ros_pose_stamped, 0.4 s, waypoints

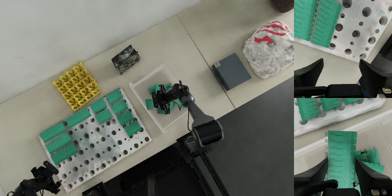R 280 -245 79, 7 41 -91, 95 -30 -6, 59. L 203 407 128, -1 0 -100, -93 -38 1, 82. Camera 194 -121 1111, 13 -8 -99, -48 -88 0
right_pose: {position: {x: 0.2803, y: -0.2452, z: 0.0789}, orientation: {x: -0.793, y: -0.570, z: -0.154, w: 0.150}}
right_gripper: {position: 0.0593}
left_pose: {position: {x: 0.2029, y: 0.4072, z: 0.1275}, orientation: {x: 0.830, y: -0.558, z: -0.005, w: 0.004}}
left_gripper: {position: 0.0818}

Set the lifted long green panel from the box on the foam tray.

right_pose: {position: {x: 0.2948, y: -0.1726, z: 0.1465}, orientation: {x: -0.774, y: -0.603, z: -0.120, w: 0.151}}
right_gripper: {position: 0.0186}
left_pose: {position: {x: 0.2030, y: 0.4073, z: 0.1276}, orientation: {x: 0.830, y: -0.558, z: -0.006, w: 0.004}}
left_gripper: {position: 0.0816}
